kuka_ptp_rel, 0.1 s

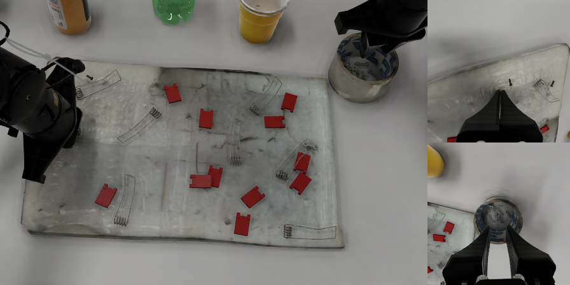R joints 6 125 -100 -1 65 -3, 456 -250 85, 10 2 -99, 19 -98 0, 22. L joints -26 109 -57 4 26 -105, 343 142 27, 26 -12 -96, 93 -22 28, 0. Camera -3 4 710, 44 -6 -89, 0 -100 7

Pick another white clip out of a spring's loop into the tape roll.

R: PTP_REL {A1 0.82, A2 -1.38, A3 2.51, A4 0.06, A5 -0.33, A6 -8.19}
R: GRIP(18.4)
L: PTP_REL {A1 -0.02, A2 0.00, A3 0.00, A4 0.06, A5 0.01, A6 -0.16}
